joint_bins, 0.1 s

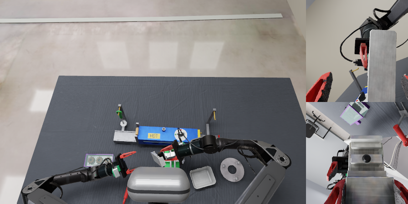R joints 33 130 -44 5 -31 126, 307 -35 265, -7 86 -51, -77 -37 -52, 44. L joints 3 117 -48 48 -35 27, 281 103 275, 19 -92 35, -79 -35 -50, 67. Camera 62 -3 1261, 48 2 -88, -1 -100 -2

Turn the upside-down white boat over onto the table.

124 133 127 118 121 116 94 128 128 128 128 128 128 192
